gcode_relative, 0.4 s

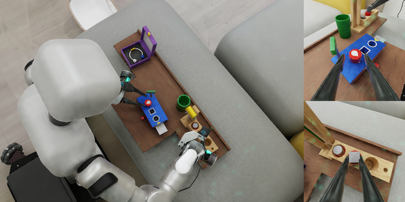R 358 -209 118, 67 32 -66, 44 -90 0, 17. L 246 20 122, 63 -70 -34, -74 -67 0, 37. Camera 101 -280 1145, 16 26 -95, 85 -53 0

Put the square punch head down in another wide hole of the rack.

T1 G91 G1 X1.3 Y0.6 Z-2.1 A-1.6 B3.1 C-1.5 S0.0
T2 G91 G1 X2.7 Y-2.7 Z-5.7 A0.0 B0.0 C0.0 S37.3
